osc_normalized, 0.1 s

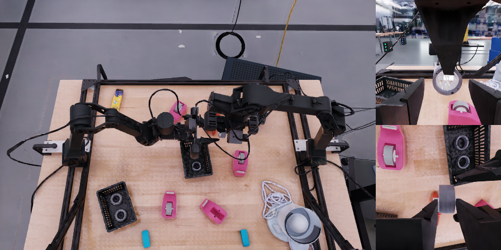R 51 -93 200, 0 17 -99, 2 99 17, 18. L 51 -65 181, -2 -100 0, -100 2 1, 49. Camera -302 61 1060, 40 -3 -92, -1 -100 3

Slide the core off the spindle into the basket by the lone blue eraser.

[0.000, 0.000, 0.000, 0.000, 0.000, 0.000, 1.00, 0.000, -0.011, -0.002, 0.000, 0.000, 0.000, -0.17]
